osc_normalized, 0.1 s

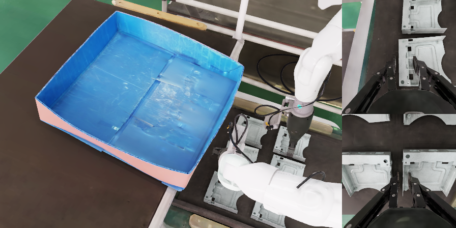R 326 -148 66, -9 5 -99, 0 -100 -5, 19. L 529 -55 78, 13 -62 -78, -99 -6 -12, 39. Camera 431 698 1239, 24 -57 -79, -92 -39 0

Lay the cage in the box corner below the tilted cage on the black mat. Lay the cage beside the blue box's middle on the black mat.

[0.000, 0.000, 0.000, 0.000, 0.000, 0.000, 0.60, -0.008, 0.003, -0.011, 0.000, 0.000, 0.000, 0.20]
